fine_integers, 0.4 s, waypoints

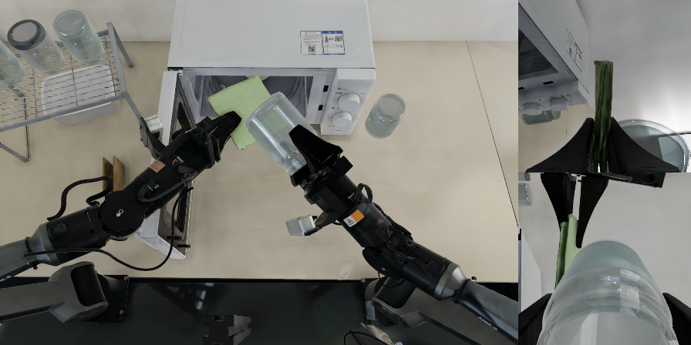R 205 -87 367, 69 67 28, -18 -21 96, 75. L 250 8 358, 75 -65 -15, -5 -28 96, 7. Camera -47 -48 866, 38 2 -93, 1 -100 -2
20473,-8737,36742,6336,14632,19591,7499,24959,819,35818,17049,5372,8127,749

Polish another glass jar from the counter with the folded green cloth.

20865,-8722,36539,5993,14782,18960,3379,24968,841,35769,17058,5424,8094,0
